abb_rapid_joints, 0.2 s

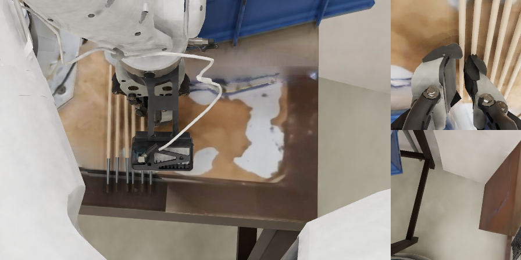R joints -67 -41 79 -135 -50 30 75, 455 -237 298, 81 13 -57, 17 -99 1, 120. L joints -20 -63 61 -94 113 -27 17, 376 235 13, 0 -1 -100, -9 100 -1, 3. Camera -16 200 845, 40 -3 -92, 7 -100 6
T_ROB_R: MoveAbsJ [-66.7,-41.2,79.3,-135.4,-50.3,30.4,75.3], vmax, fine, tool0;
T_ROB_R: g_MoveTo 120.2;
T_ROB_L: MoveAbsJ [-20.0,-63.0,60.9,-94.3,113.0,-27.0,17.5], vmax, fine, tool0;
T_ROB_L: g_MoveTo 3.3;

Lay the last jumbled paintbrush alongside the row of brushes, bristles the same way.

T_ROB_L: MoveAbsJ [-20.0,-63.0,60.9,-94.3,113.0,-27.0,17.4], vmax, fine, tool0;
T_ROB_L: g_MoveTo 16.9;
